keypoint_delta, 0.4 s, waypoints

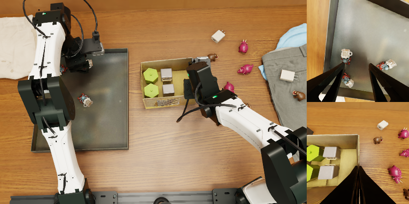R 137 809 372, -4 75 66, 100 -1 7, 4. L -257 828 446, 15 99 -1, 30 -5 -95, 57. Camera 898, -1 94 34, 100 1 0

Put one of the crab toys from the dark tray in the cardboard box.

R500500500505500500496500500 L490500505496504504509496517
